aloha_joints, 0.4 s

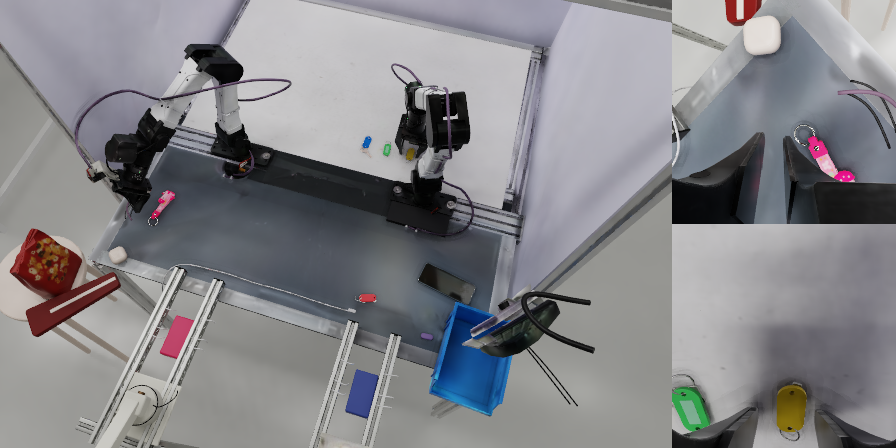R joints 24 80 38 -44 2 23, 162 -223 16, 8 0 -100, 2 -100 0, 44. L joints 148 81 50 -12 -5 19, -333 477 122, -67 31 -68, 63 71 -30, 15. Camera -797 -288 1351, 42 14 -89, 30 -95 -1
[2.587, 1.412, 0.869, -0.207, -0.084, 0.334, 0.17, 0.416, 1.404, 0.655, -0.759, 0.034, 0.396, 0.51]

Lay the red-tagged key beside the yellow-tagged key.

[2.587, 1.412, 0.869, -0.207, -0.084, 0.334, 0.19, 0.493, 1.344, 0.750, -0.925, 0.040, 0.461, 0.51]
